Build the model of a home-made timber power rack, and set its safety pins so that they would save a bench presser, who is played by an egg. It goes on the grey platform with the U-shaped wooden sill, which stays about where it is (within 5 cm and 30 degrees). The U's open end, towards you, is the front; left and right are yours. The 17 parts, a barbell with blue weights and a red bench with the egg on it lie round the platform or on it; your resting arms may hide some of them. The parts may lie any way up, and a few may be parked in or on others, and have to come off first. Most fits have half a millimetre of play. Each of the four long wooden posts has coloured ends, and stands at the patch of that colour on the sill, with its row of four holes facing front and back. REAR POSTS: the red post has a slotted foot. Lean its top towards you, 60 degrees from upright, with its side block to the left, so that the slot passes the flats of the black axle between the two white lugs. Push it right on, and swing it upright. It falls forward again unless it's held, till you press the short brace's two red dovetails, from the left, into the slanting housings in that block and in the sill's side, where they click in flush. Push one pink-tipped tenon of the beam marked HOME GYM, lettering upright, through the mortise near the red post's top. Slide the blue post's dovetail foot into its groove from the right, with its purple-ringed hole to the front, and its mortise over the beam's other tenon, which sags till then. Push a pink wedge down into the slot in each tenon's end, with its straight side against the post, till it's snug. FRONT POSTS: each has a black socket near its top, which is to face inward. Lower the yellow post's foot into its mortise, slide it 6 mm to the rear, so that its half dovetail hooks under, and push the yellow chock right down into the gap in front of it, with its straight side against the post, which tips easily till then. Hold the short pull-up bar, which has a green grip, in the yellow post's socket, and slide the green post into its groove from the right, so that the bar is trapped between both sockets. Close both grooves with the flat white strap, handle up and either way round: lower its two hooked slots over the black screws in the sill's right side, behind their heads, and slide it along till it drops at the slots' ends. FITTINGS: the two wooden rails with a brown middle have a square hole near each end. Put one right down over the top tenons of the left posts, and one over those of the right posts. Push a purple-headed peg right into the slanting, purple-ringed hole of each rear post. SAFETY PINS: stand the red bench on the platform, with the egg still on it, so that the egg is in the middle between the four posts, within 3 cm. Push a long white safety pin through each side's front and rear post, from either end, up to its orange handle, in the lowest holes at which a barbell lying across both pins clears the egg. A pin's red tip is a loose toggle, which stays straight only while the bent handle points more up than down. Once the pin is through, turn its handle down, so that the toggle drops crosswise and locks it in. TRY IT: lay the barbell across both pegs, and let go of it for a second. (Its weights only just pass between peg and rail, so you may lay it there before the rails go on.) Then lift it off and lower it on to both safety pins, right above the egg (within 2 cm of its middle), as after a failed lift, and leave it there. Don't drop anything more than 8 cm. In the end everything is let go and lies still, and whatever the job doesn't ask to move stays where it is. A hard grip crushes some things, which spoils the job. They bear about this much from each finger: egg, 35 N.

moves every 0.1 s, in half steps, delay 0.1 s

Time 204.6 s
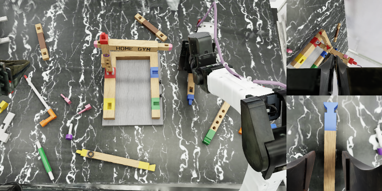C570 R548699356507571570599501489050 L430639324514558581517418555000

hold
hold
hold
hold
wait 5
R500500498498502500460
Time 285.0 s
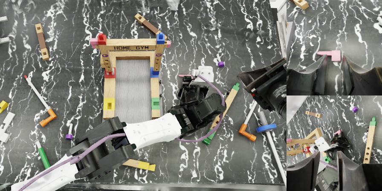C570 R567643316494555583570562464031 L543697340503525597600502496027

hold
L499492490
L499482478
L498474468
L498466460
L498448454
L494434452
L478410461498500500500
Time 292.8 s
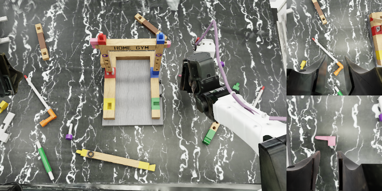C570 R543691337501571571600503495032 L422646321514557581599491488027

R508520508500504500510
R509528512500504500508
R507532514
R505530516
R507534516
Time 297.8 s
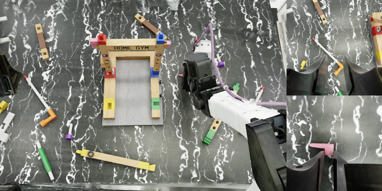C570 R545698340503572569600501494015 L421646321514557581599492489027

R500414496510486499490
R500390500524474497490
R498380498532464494490
R500392492533458488490
R499406488533454484490
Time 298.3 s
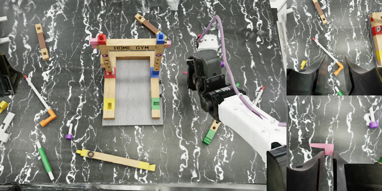C570 R547683337499566575600496505015 L421646321514557581599492489027

R496412492533452480490
R492410498537452480490
R490406503541454480490
R488406505543454478490
R486408505545456476490
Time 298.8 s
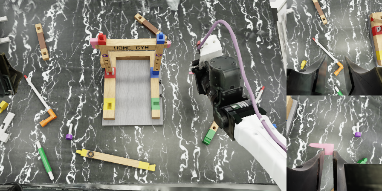C570 R548670333489556582594479527015 L421646321514557581599492489027

R484408507545456476490
R480408507545456474490
R478408509545458474490
R476408509547458472490
R474412507547458472490
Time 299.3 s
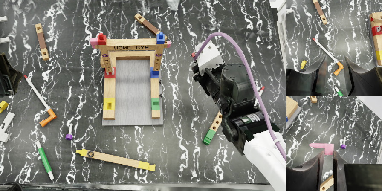C570 R547657333478542588579454541015 L421646321514557581599492489027

R470412508547460472490
R466412508549460471490
R464410508549460471490
R460410506549460471490
R456410506551460469490
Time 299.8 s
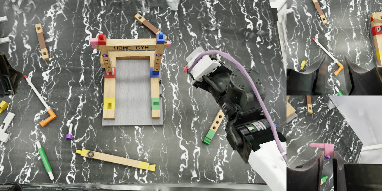C570 R545647333469530590559432544015 L421646321514557581599492489027

R452408506551460469490
R450410509551460469490
R446410507551460471490
R438408509553458471490
R434406509555458473490
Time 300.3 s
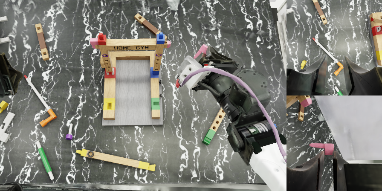C570 R541640335459522588538416539015 L421646321514557581599492489027

R430408512555458473490
R431412514553460475490
R431416516551462477490
R433412515551462481490
R433414513551464485490
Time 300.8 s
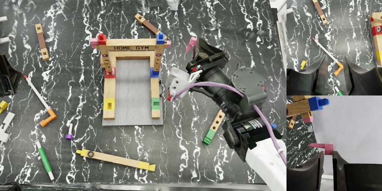C570 R533635337447516583515405528015 L421646321514557581599492489027

R432420511549464487490
R444426505542470492490
R446432505538472494490
R450434503536474496490
R450440505534474498490
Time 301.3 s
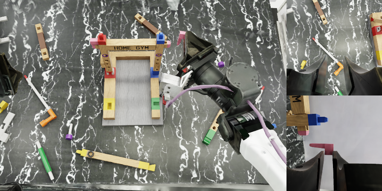C570 R526633339438511578503401516015 L421646321514557581599492489027

R454448502532476498490
R460450500528478501490
R464452498528480503490
R466454498526482505490
R468458498524484505490
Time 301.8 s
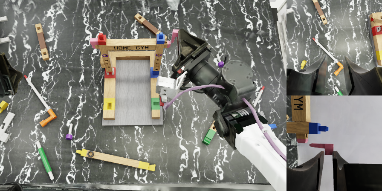C570 R523633340433509574498401510015 L421646321514557581599492489027

R472460495520484505490
R476460493518486505490
R480460493516486507490
R480462495516488507490
R482462495514488507490
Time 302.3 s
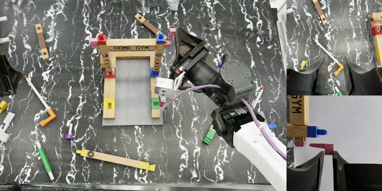C570 R521632341432507573498400507015 L421646321514557581599492489027

R482464495514490505490
R484468495512490505490
R488470497510494505490
R492476498508496504490
R496484500
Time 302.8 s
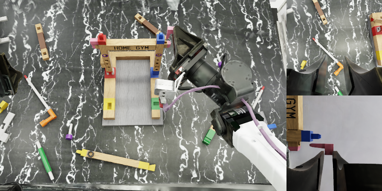C570 R519629340429502570499400502015 L421646321514557581599492489027

R500490502
hold
hold
R502504502
R502506502
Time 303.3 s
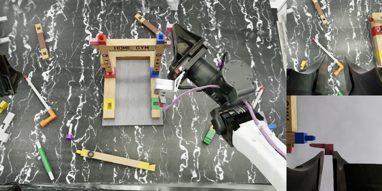C570 R519628340428500570500400500015 L421646321514557581599492489027

R502506502
R502506502
R502504500
R502504500
R502504500
R502504500
R502512502498498498490
R502518502496496498490
R504528504496494496490
R500534502494492496490
R502536502494492496490
R504538500494492496490
R502532498496492496490
